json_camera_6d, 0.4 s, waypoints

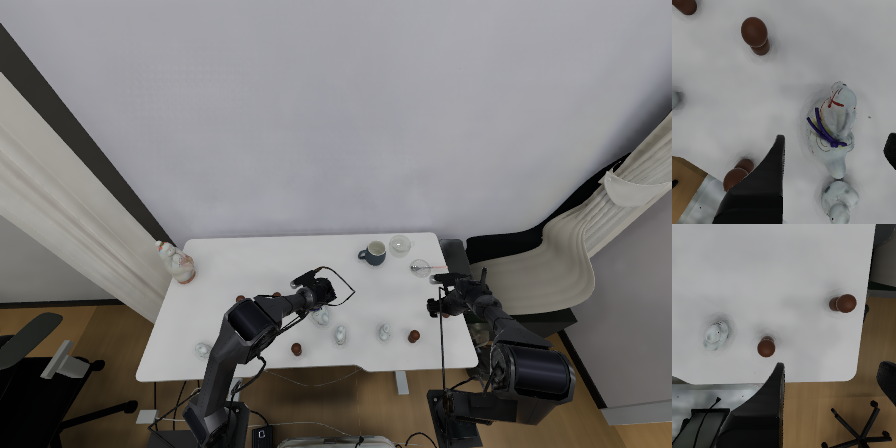R 347 274 863, 4 48 87, 100 -9 0, 80. L -87 277 957, -23 39 89, 82 -42 39, 84. Camera 1057, 1 -63 -78
{"right": {"position": [0.347, 0.274, 0.863], "rotation": [-0.075, -0.870, 0.487, 0.996, -0.087, -0.002], "gripper": 0.080}, "left": {"position": [-0.087, 0.277, 0.957], "rotation": [-0.527, -0.820, 0.225, 0.819, -0.418, 0.394], "gripper": 0.084}}

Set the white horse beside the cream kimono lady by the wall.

{"right": {"position": [0.412, 0.270, 0.849], "rotation": [0.079, -0.906, 0.415, 0.990, 0.024, -0.137], "gripper": 0.080}, "left": {"position": [-0.056, 0.296, 0.974], "rotation": [-0.517, -0.825, 0.229, 0.832, -0.422, 0.361], "gripper": 0.084}}
